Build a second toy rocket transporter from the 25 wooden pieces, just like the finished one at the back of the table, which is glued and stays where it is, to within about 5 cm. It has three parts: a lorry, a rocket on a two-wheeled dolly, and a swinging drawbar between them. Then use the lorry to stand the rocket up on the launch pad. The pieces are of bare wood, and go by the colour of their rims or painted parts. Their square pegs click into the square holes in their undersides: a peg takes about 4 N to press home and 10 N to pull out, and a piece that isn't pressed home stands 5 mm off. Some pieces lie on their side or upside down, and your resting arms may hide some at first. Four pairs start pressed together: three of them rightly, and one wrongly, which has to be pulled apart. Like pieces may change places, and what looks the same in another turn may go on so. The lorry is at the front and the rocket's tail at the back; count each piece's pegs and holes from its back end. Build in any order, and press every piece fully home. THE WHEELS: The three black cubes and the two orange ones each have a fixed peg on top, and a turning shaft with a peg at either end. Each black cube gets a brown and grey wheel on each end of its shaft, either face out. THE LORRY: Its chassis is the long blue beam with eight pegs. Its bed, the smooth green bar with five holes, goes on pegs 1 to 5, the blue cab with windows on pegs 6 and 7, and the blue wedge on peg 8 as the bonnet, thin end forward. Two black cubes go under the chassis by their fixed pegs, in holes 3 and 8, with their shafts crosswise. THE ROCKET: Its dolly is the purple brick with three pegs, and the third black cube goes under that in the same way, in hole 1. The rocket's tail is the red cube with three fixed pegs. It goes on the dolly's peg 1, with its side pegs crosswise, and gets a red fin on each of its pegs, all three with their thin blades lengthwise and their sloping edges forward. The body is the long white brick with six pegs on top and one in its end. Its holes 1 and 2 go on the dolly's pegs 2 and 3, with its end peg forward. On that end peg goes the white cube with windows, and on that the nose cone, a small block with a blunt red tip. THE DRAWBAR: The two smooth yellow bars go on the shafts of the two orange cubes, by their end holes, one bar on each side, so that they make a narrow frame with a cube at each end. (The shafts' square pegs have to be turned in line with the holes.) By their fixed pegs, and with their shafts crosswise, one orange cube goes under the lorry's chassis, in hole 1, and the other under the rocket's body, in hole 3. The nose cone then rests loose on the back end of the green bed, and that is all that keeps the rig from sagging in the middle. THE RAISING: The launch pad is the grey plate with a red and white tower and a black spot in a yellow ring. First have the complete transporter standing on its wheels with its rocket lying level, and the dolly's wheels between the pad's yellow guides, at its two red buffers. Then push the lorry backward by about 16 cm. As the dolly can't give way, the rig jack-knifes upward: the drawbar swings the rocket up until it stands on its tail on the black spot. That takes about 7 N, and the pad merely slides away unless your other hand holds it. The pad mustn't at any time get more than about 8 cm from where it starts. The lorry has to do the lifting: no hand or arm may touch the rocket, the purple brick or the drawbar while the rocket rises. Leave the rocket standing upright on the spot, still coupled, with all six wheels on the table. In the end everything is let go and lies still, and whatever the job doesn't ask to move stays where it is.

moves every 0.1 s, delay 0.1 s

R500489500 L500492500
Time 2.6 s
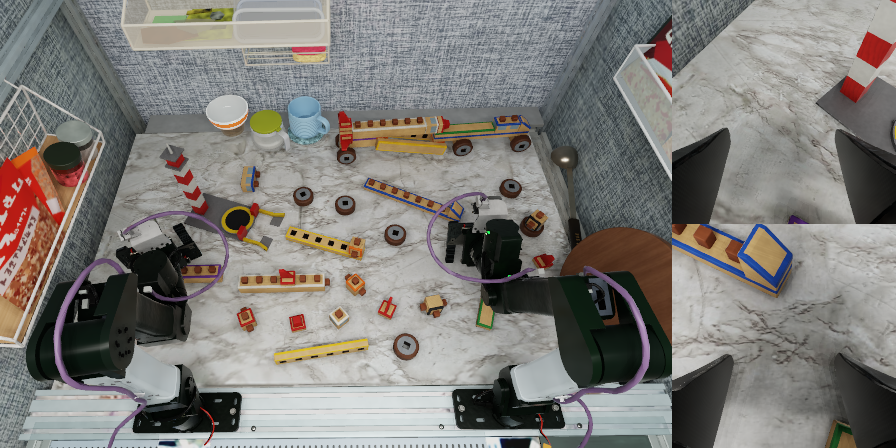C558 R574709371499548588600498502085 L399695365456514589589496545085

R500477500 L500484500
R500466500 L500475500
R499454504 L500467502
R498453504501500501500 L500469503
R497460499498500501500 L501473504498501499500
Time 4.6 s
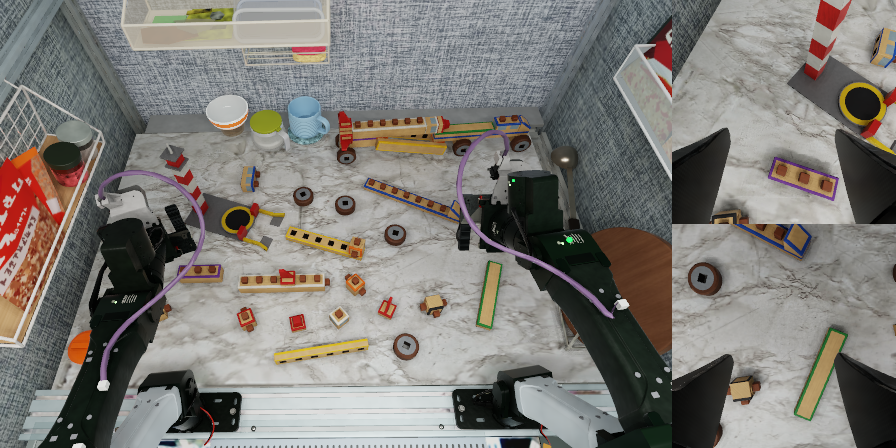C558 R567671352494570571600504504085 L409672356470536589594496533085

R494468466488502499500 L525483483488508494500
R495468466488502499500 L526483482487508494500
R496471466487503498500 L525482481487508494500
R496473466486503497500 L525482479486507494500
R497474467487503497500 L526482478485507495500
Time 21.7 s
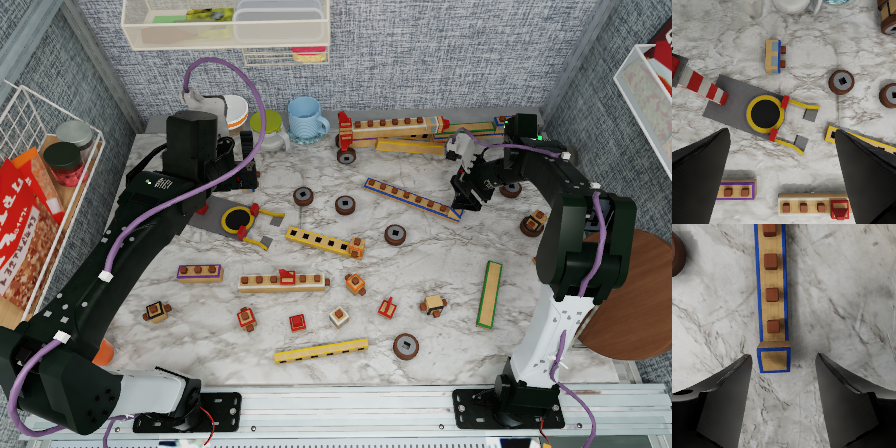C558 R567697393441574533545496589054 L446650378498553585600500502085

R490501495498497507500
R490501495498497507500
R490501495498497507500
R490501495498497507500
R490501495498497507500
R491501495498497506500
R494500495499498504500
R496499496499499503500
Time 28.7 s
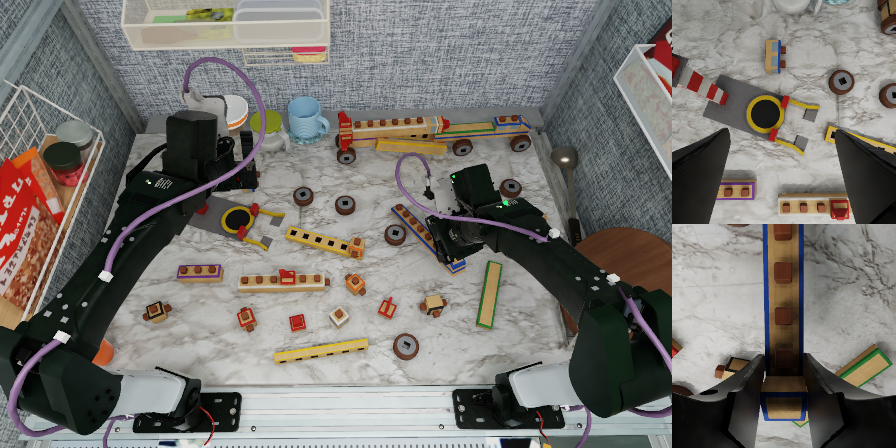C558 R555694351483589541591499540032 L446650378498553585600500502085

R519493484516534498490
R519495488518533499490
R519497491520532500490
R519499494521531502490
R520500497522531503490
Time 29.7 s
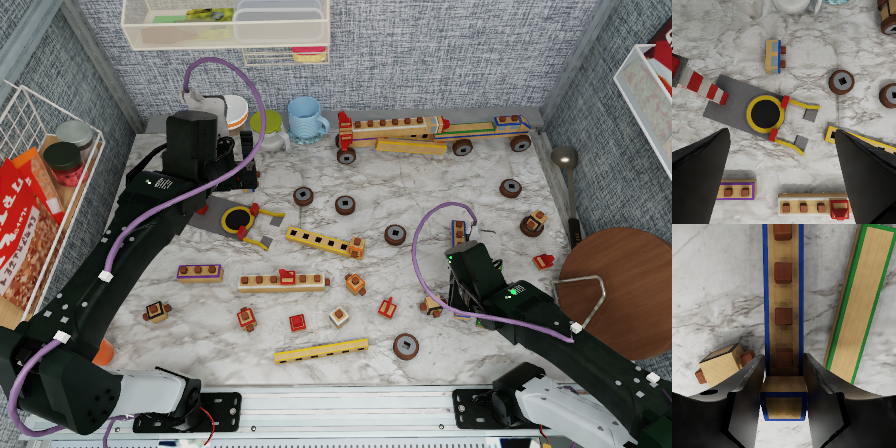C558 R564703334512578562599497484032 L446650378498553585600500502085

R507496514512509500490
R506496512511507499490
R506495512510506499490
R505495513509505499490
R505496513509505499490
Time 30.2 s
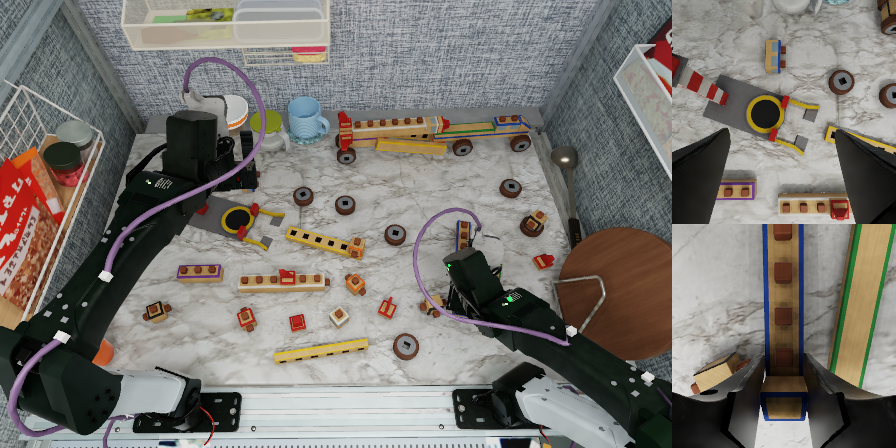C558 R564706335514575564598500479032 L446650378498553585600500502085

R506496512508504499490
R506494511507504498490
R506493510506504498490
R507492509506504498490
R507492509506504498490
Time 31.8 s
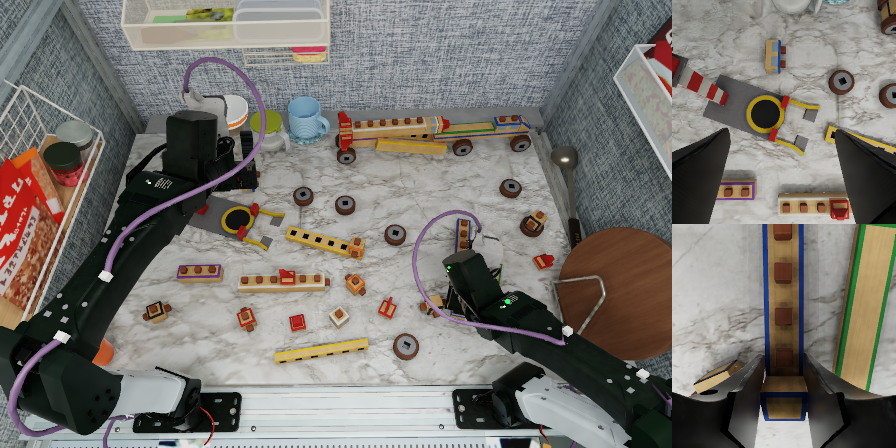C558 R564707336514574566598501478032 L446650378498553585600500502085

R505499506505504499490
R505501506505504499490
R504503505504503499490
R504502504503503498490
R504503503503502498490
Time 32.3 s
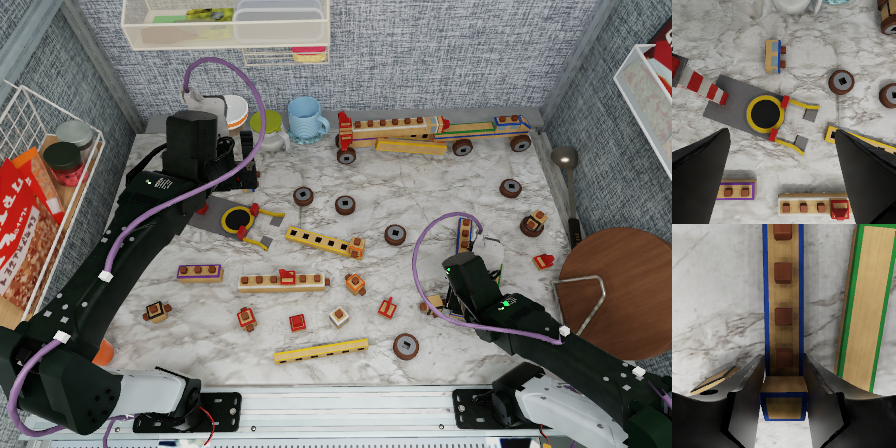C558 R565709337515572568597502477032 L446650378498553585600500502085

R504503502502502498490
R504503501502502498490
R504501501
R504501501
R505501500
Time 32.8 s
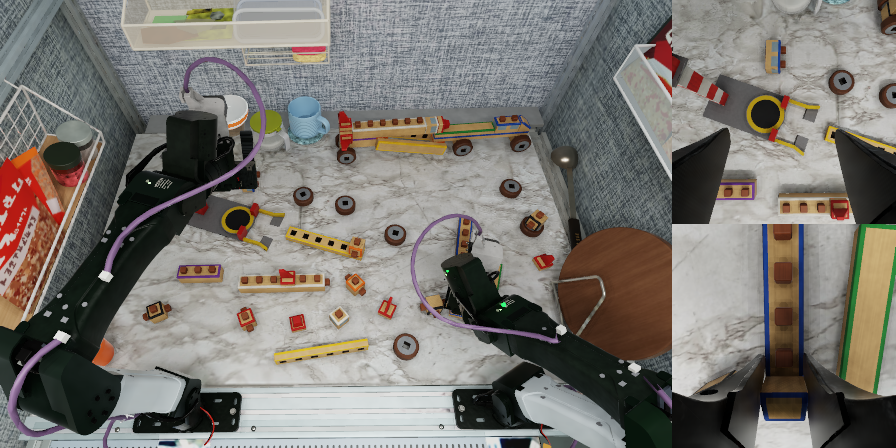C558 R564710337515571569597502476032 L446650378498553585600500502085

R504501500
R504501501
R504501500
R505501500
R504501500
R504501500
R504501500
R504501500
R505501500
R504501500501502499514
R504501500501502499512
R504501500501502499512
R503498502
R502497503
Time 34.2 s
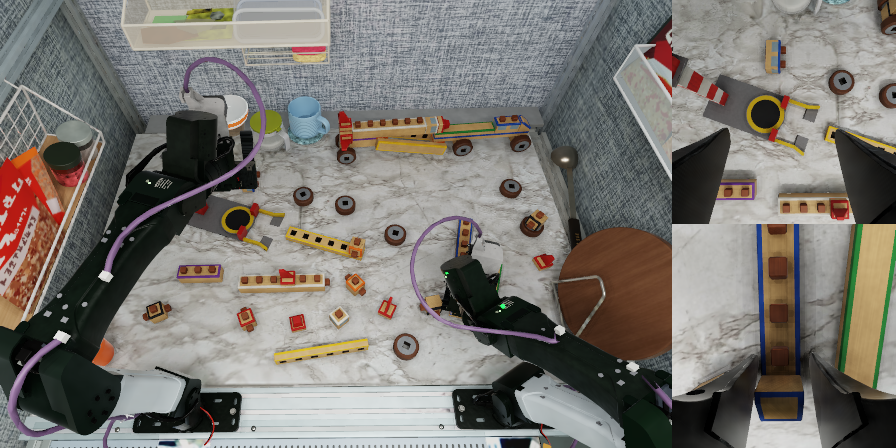C558 R565711336516571568597501475043 L446650378498553585600500502085

R502497503
R502496503
R500486500501500500500 L498512508501501500480
R498476496 L497524517501500500480
R498469494 L496536525501501500485
R497463496 L497548528
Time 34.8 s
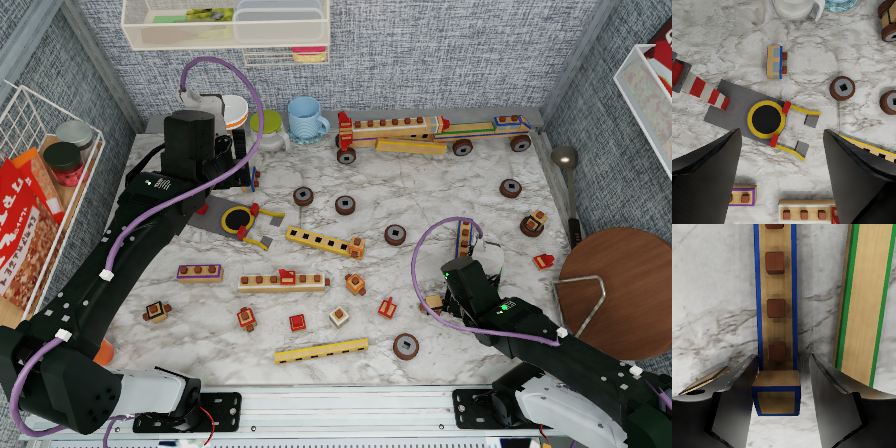C558 R565710335516572568597501476043 L444651380497551586600500504066

R499467497 L500546526
R502471496 L500541526501503500500
R503472495 L501537527503503500500
R503471497 L500535526503503500500
R502468499 L499539527502503500500
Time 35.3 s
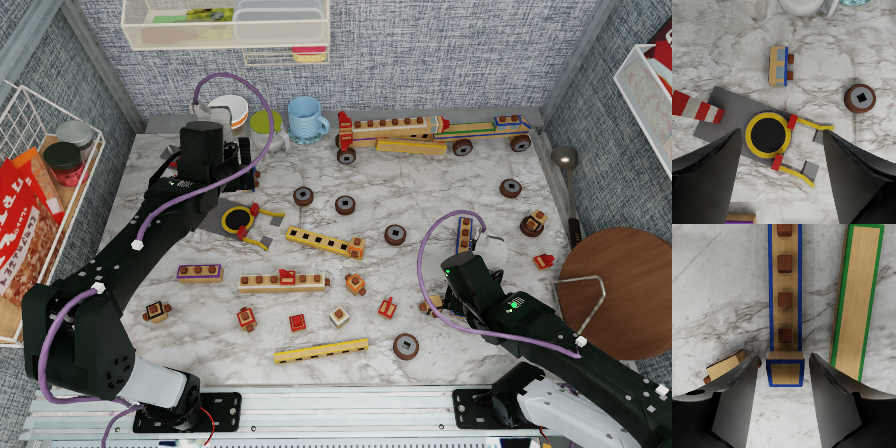C558 R563701334515572568597502476043 L442666390496552585600500504065

R502468499 L499541527502503500500
R503470499 L500537523502503500500
R503469499 L500539523502503500500
R504468499 L500539523503503500500
R503473500 L500530518502503500500
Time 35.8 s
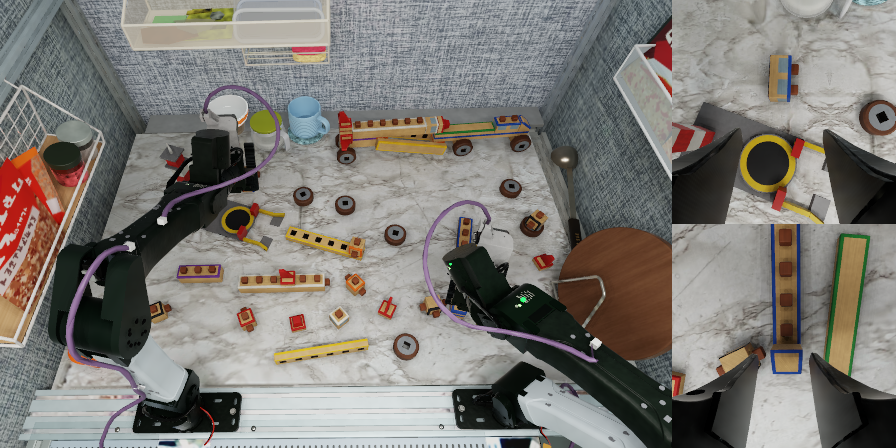C558 R563694333516572568597502476043 L441680400497551586600501504065

R503483500 L499532517502503500500
R504494500 L500529516502503500500
R504496500 L501523513502503500500
R503496500 L500526511
R503496500 L501523510
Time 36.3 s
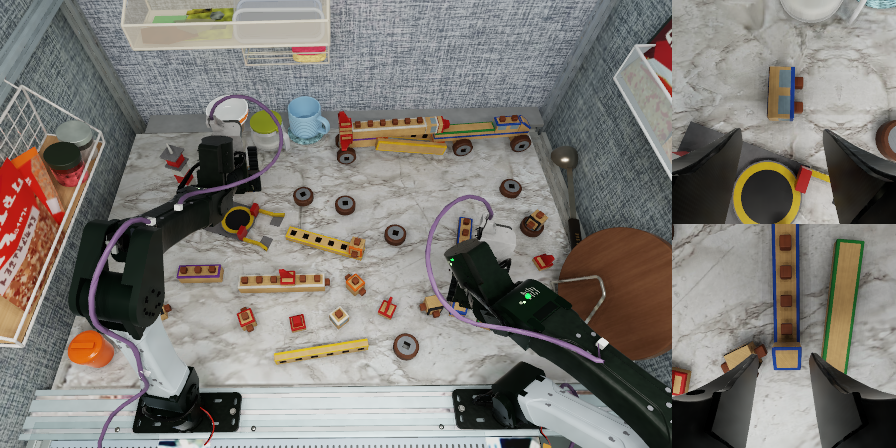C558 R563691333516572568597502476043 L440689407497550587600500503065

R503496500 L501520510
R503496500 L501517509
R503496500 L502513508
R503496500 L502508507502502499500
R503497500 L502507508503502499500
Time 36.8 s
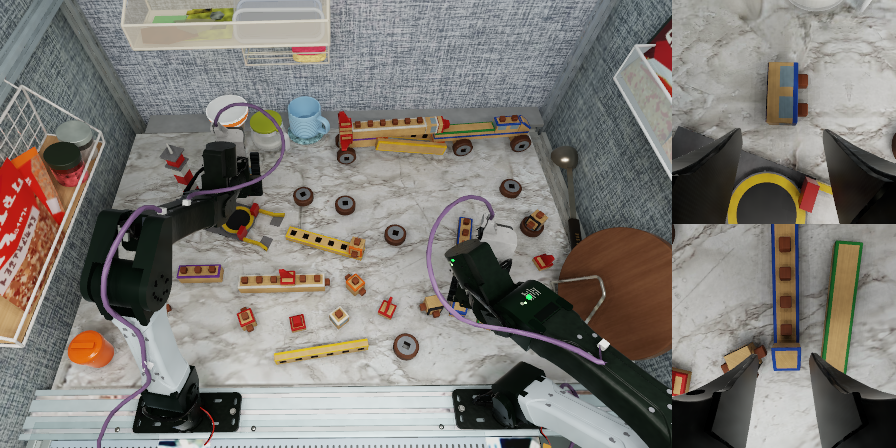C558 R563690333516571568597502475043 L439697409497551586600501503065

R502499499 L502507508502502500500
L502509507
L503510506
L503506506
L503502505
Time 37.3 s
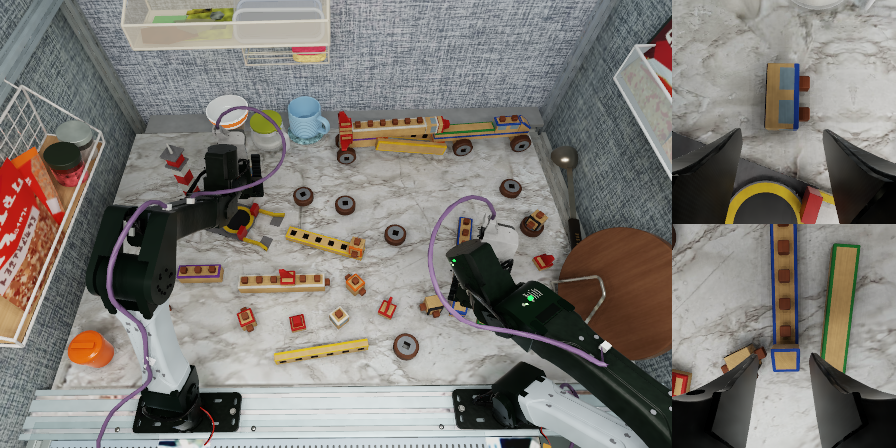C558 R564690333516570569597502475043 L439700411498550586600501502065

L503499505502502499500
L503498505502502499500
L503498504502502499500
L503499504
L502499504
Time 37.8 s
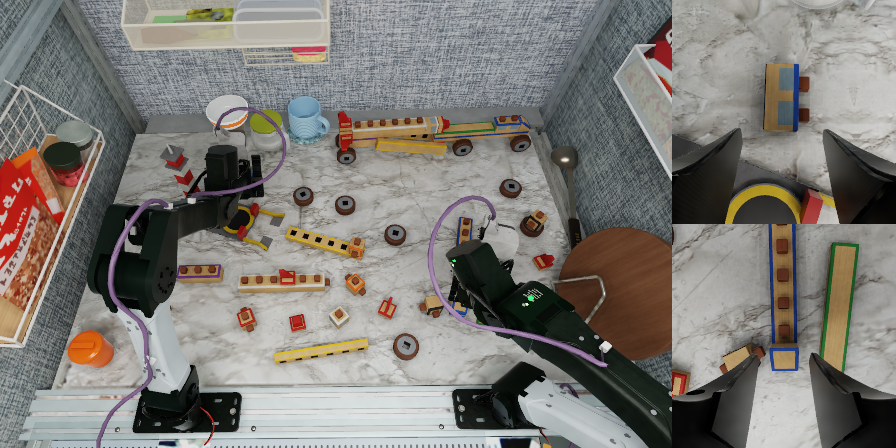C558 R564690333517571569597502475043 L439700411498550587600501502065

L502499503
L502500503
L503500503
L503500503
L503500503
L503500503
L503500503
L503500503
L503507505
L503513507501502500500
L502515507
L501515507
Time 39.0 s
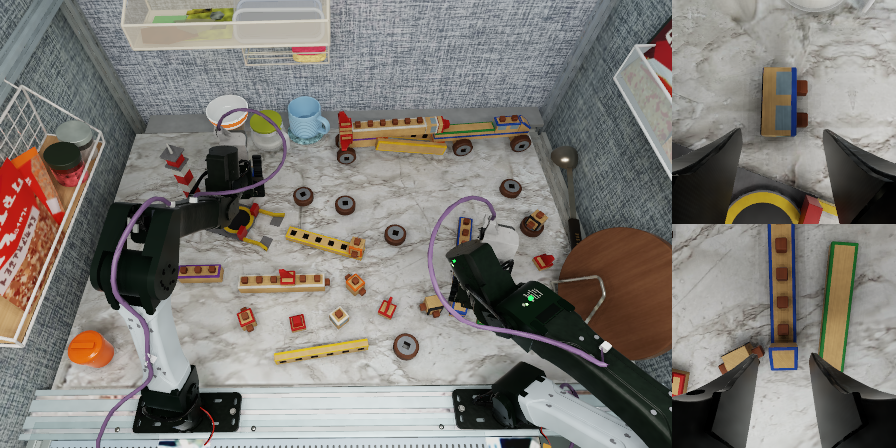C558 R564690333517571569597501475043 L440703412499550587600500501065

L500510507
L500506508
L500505507
L501505507
L501506506
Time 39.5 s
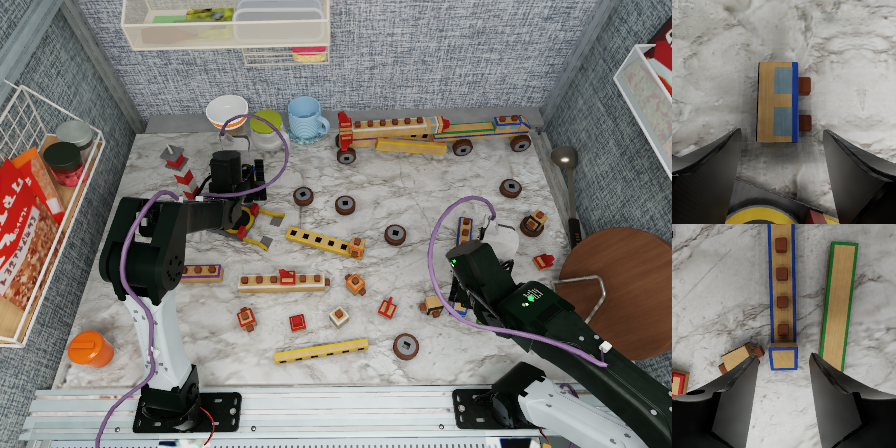C558 R564690333517571569597501475043 L439707414499550587600500501065

L501506506
L501504505
L501502503
L500499503
L500498502
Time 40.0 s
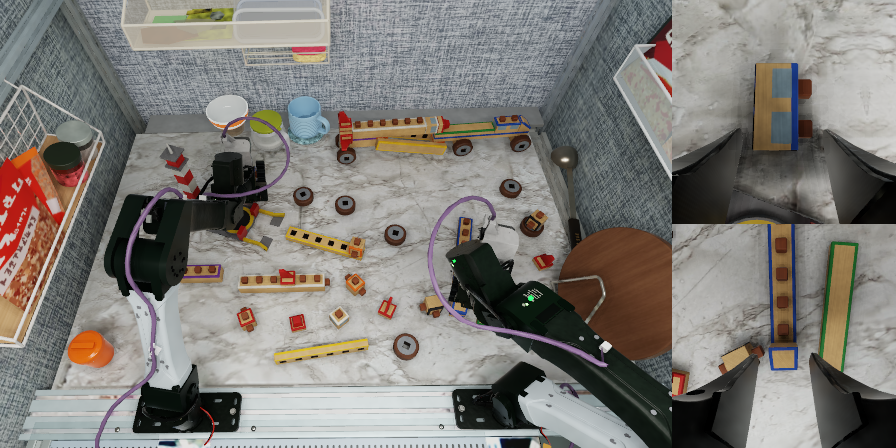C558 R564690333517571569597501475043 L440709415499549587600500501065

L500499502
hold
hold
L501499501501501501460
L500500501501501501460
L501500501500501501460
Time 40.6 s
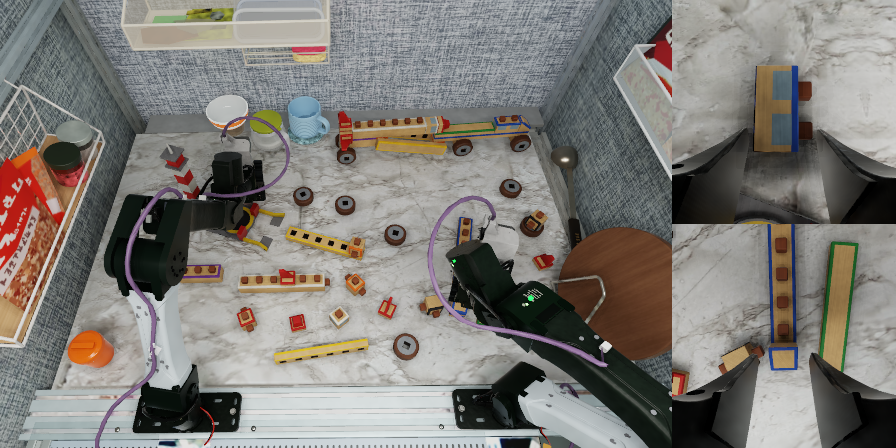C558 R564690333517571569597501475043 L440709415499549587600500501049

L500501500500501500460
L500500500500501500460
L500500500500501500460
R490494509499501506526 L501487499
R481490517497502513526 L502474497
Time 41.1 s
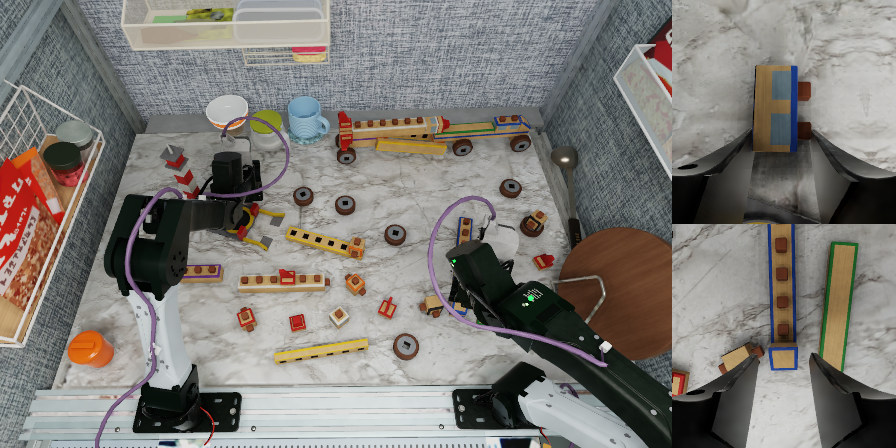C558 R564690333517571569597501475050 L440709415500549587600500500043

R473486524496503519519 L512467488499504495490
R468487526495503523500 L522461479500508491490
R468490522496502522500 L528459476501510489490
R466488521497502524500 L534465469500512487490
R465486523497503525500 L538479462496513485490
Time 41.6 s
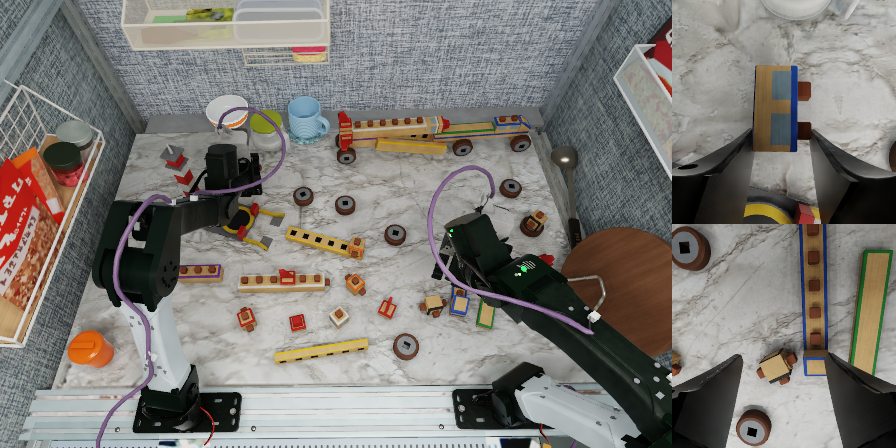C558 R556685341506576564595516472069 L443697413509545589600494493043

R468487523497503523500 L539491460493513486490
R466486524496503524500 L542493457492514485490
R465485525496503524500 L543489457492515484490
R467485523496503523500 L539487459493514485490
R466484524496504524500 L540484459493514485490
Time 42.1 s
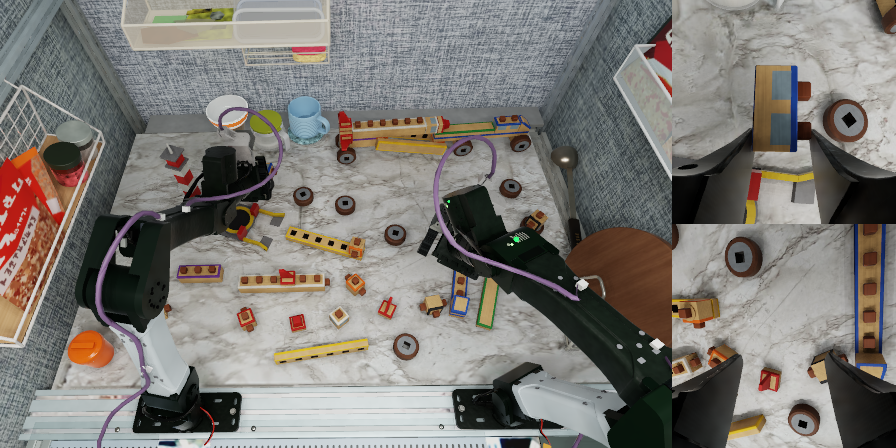C558 R546681349492579560588534467069 L455693403529547584595479479043

R466484524496504525500 L542484457493515485490
R468484523496503524500 L540488457492514486490
R467483525496503524500 L541488455491515485490
R466482526495503525500 L540488454490515485490
R467482525495503523500 L537489456490514486490
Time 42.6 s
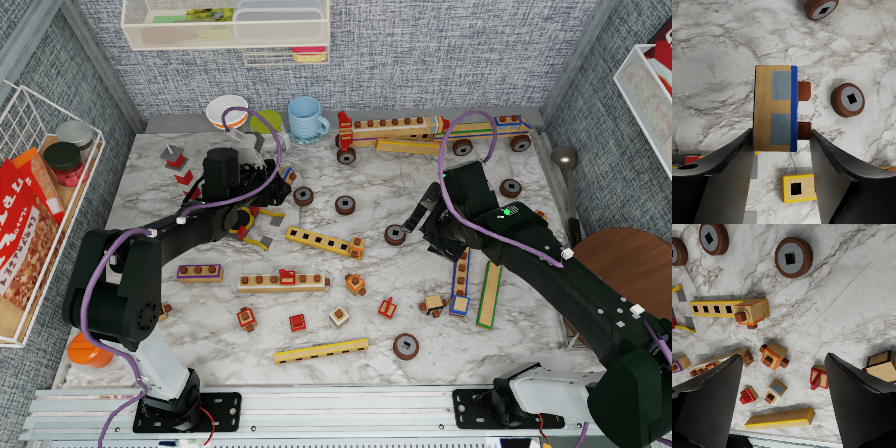C558 R538677356479579557579548462069 L466687395546544577588466467043

R468481525495503524500 L538488454489515487490
R468481524495502524500 L539487453489516487490
R471481522495502522500 L536490455489515488490
R471482522495502522500 L537489453488516487490
R472482521495501521500 L537489451487516487490
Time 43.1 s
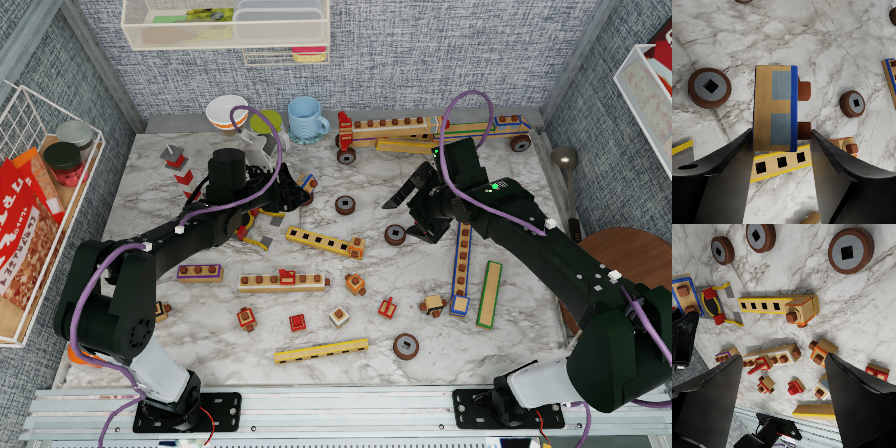C558 R528673364465577553566561456069 L479681385563540566576452457043

R475483519496501519500 L533491454487514489490
R475487516497501517500 L532490455487514490490
R476491512497501515500 L528491457488513491490
R476494509498500513500 L525491461489512492490
R481494508498500511500 L518493468491509494490
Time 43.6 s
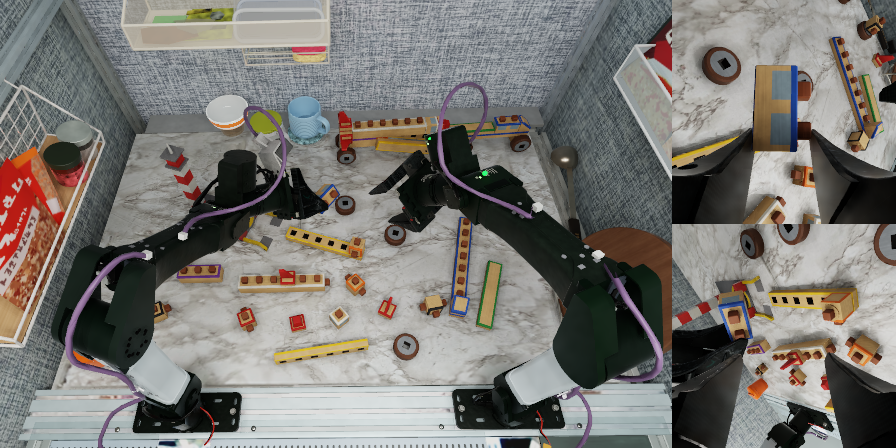C558 R521671369456574551556567451069 L490677375576538552563440451043

R480495504499499509500 L515493471492508494490
R481495502500498507500 L513492473493507495490
R481496502501498507500 L514492473493507495490
R483498502501498506500 L514492473494507496490
R487498503500499505500 L512493476494507496490
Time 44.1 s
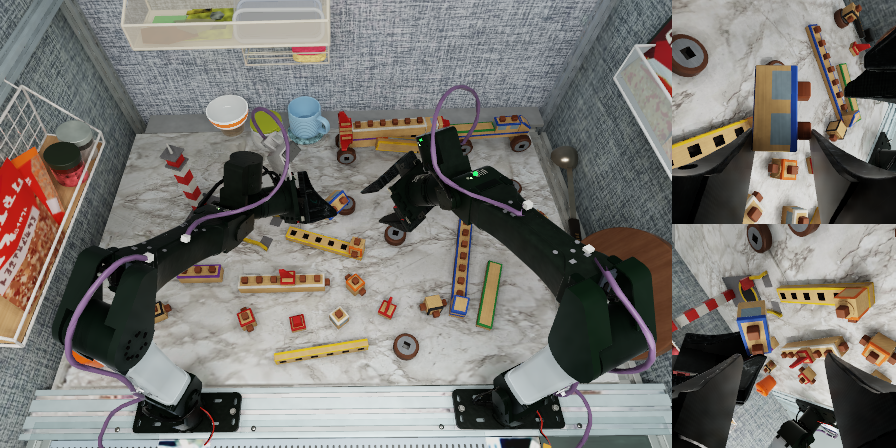C558 R516671370453572551553569451069 L495676370582536545556434450043

R490499503500500505500 L508497479495505497490
R492500502499500504500 L506500482495504497490
R493499502499500504500 L505504483496504498490
R494500502499499504500 L505505483496504498490
R494500502499499504500 L505506483496504498490
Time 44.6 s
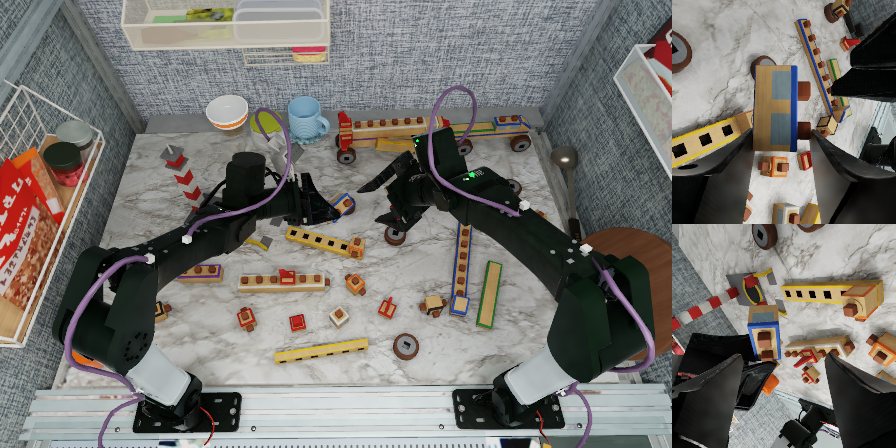C558 R515670370452572551552570451069 L496675369583535543554432450043

R494500502499499504500 L505506484496504499490
R494500502499499504500 L505505484496503499490
R494500502499499504500 L505505485496503499490
R494500502500499504500 L504505485496503499490
R495499502500499503500 L504505485496503499490
R496499501 L504505486497503499490
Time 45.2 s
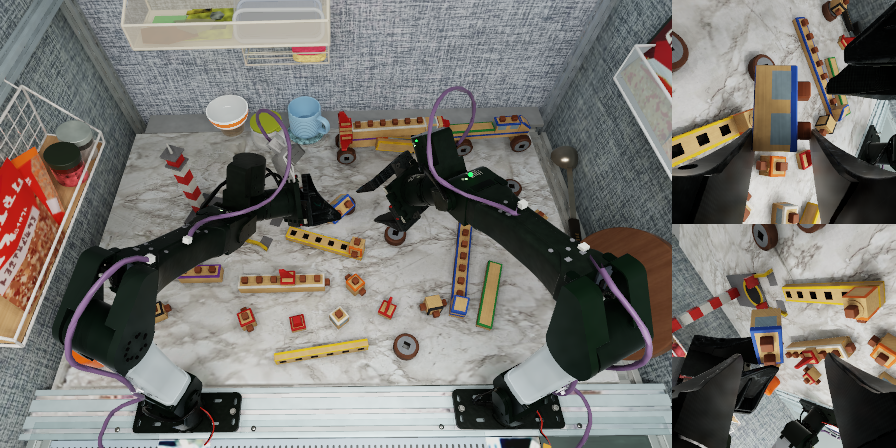C558 R515671370452571551552570451069 L496675368584535542553432450043

R497499499 L504505486497503499490
R497499499 L504505486497503499490
R497499499 L503505485496503499490
R497499499 L503506485496503499490
R497499499 L503505486496502499490
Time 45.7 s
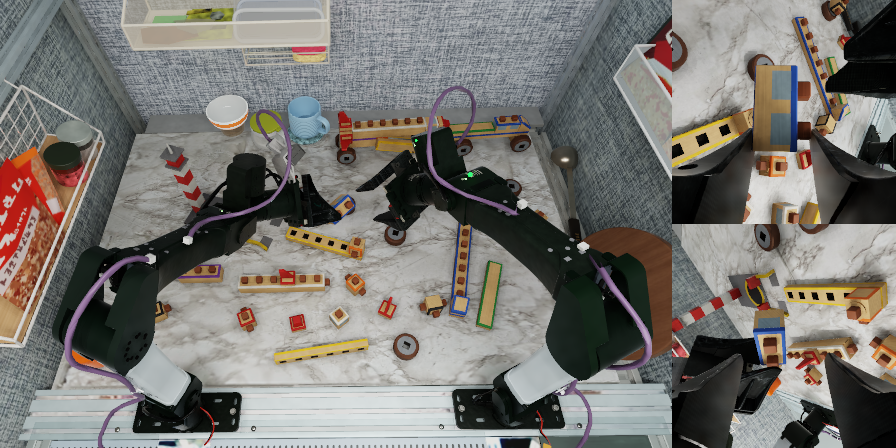C558 R515671371451571551552570451069 L496676367584535541553431450043

R497499499 L503502489497502499490
R498499499 L503501490
R498500499 L503500491
L502500491
L502500491
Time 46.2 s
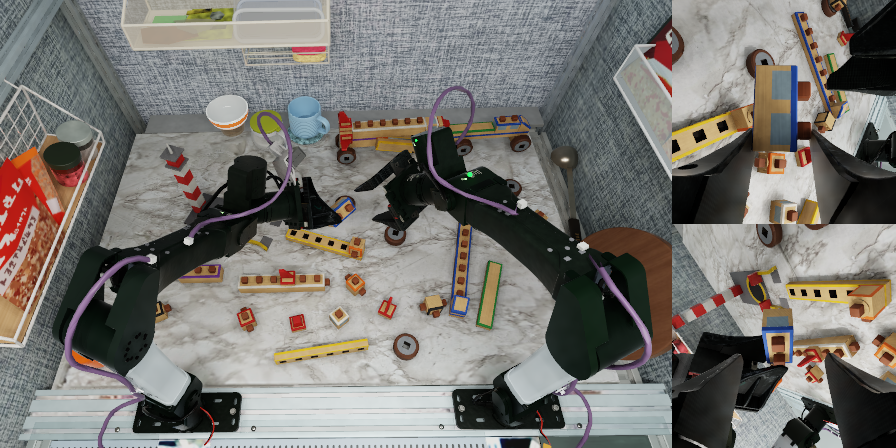C558 R514670370450570550551571451069 L497677367584535541553431451043

L502500491
L502500491
L503500491
L502500491
L501500493
L500499495
L500498496
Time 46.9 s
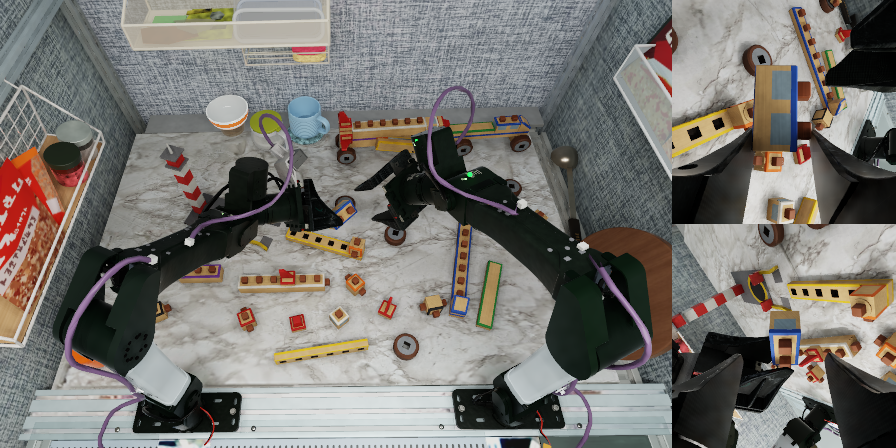C558 R514670370449570550551571452069 L497677366585536539552430451043

L500498496
L500498496
L500498496
L500498496
L500498496
L500497497
L500498498
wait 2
